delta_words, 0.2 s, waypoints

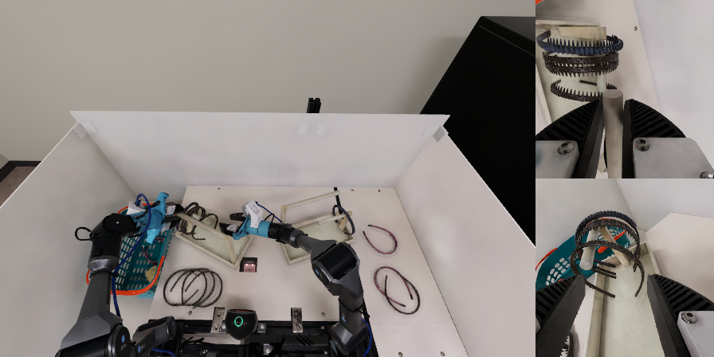R -154 784 424, -89 30 34, 44 43 79, 59. L -309 680 396, 32 72 62, 32 -70 64, 17. Camera 923, 1 77 64, 100 -1 0

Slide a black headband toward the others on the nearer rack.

R left 6 up 4 near 8 tipnear 1 ccw 2 tipleft 1 open 1 L right 0 close 17
